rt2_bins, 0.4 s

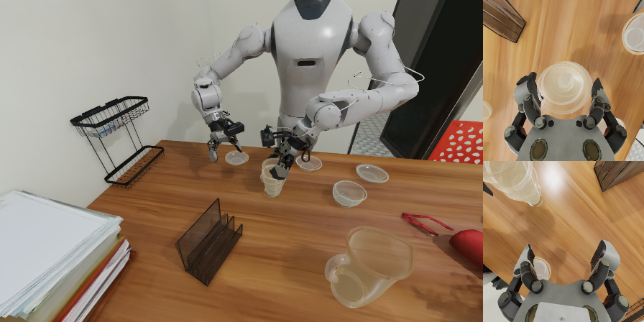R 444 -250 139, 39 42 -82, 74 -67 1, 114. L 465 -77 134, 18 -55 -81, -95 -30 -1, 97. Camera 1023 -32 565, -78 -22 -58, -25 97 -4

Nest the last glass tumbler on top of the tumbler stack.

0 128 128 128 128 128 128 15 130 127 129 127 127 128 136
